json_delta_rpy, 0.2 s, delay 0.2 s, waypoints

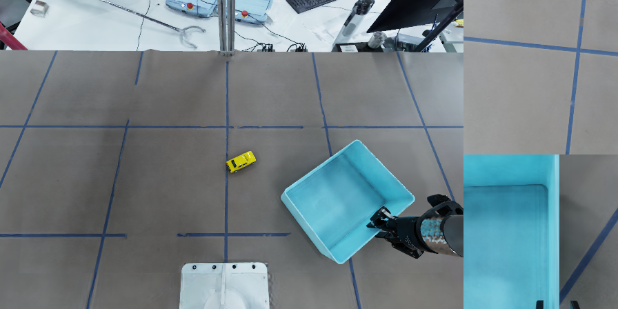R 218 -447 79, 5 3 -100, -84 -55 -6, 29. L 465 867 240, -1 4 -100, 7 -100 -4, 88. Camera 228 -18 691, 35 -1 -94, -1 -100 1

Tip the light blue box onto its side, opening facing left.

{"right": {"position": {"x": -0.7, "y": 1.4, "z": -4.1}, "rotation": {"roll": 0.1, "pitch": 0.1, "yaw": 0.4}, "grip": 0.00}}
